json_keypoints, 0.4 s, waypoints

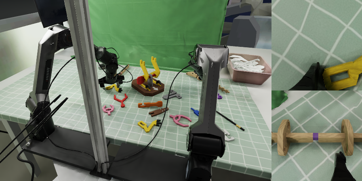R 548 -354 52, 55 -43 -71, -62 -78 -1, 33. L 397 186 13, 43 29 -86, 57 -82 1, 74. Camera -390 -207 531, 81 25 -54, 29 -96 0
{"right": {"points": [481.2, -302.1, 137.3, 564.1, -332.8, 51.8, 531.0, -374.6, 51.3]}, "left": {"points": [345.9, 151.8, 115.8, 424.4, 147.7, 13.6, 370.5, 224.9, 12.5]}}

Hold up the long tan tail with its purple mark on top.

{"right": {"points": [496.9, -317.1, 105.2, 579.8, -348.8, 20.3, 547.1, -389.3, 19.5]}, "left": {"points": [346.1, 151.7, 116.0, 425.0, 147.1, 13.9, 370.2, 225.3, 12.7]}}
